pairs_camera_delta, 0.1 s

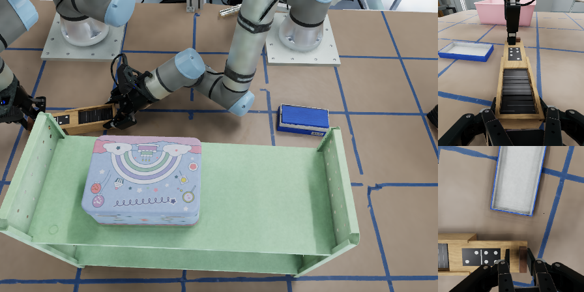R -507 -60 878, -4 49 87, -97 19 -15, 30. L -327 -84 934, -84 42 33, -24 -85 47, 63. Camera 807, 5 -49 -87

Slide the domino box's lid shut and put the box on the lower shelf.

R: position x=+54 y=-11 z=+10 rotation rx=+0.0 ry=+0.0 rz=-0.1 | L: position x=+0 y=+0 z=+0 rotation rx=+0.0 ry=-0.1 rz=+0.0 grip=-41
